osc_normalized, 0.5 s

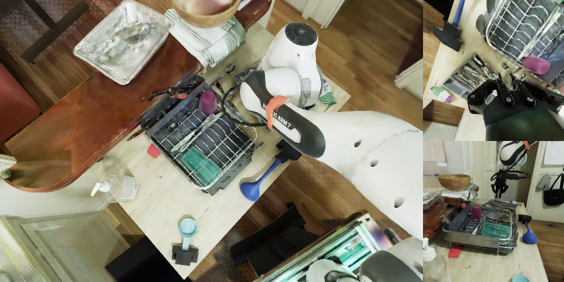R 674 -86 198, 9 7 -99, 67 74 11, 22. Camera 442 217 915, 23 -13 -97, -49 -87 0

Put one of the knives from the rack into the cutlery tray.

[0.049, 0.384, 0.010, 0.040, -0.030, -0.257, 0.47]
